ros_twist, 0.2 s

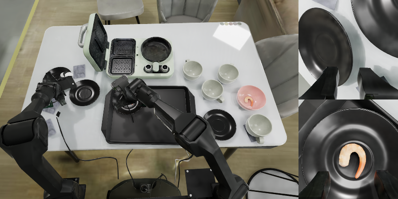R 395 87 64, 25 24 -94, 64 -77 -2, 48. L 460 427 65, 50 26 -82, -74 -36 -57, 20. Camera 7 -13 856, 44 1 -90, -1 -100 -1

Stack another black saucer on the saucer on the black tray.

right_twist: {linear: {x: 0.000, y: -0.005, z: 0.004}, angular: {x: 0.00, y: 0.02, z: 0.00}}
right_gripper: {position: 0.048}
left_twist: {linear: {x: 0.001, y: 0.000, z: -0.002}, angular: {x: -0.01, y: -0.01, z: 0.00}}
left_gripper: {position: 0.020}
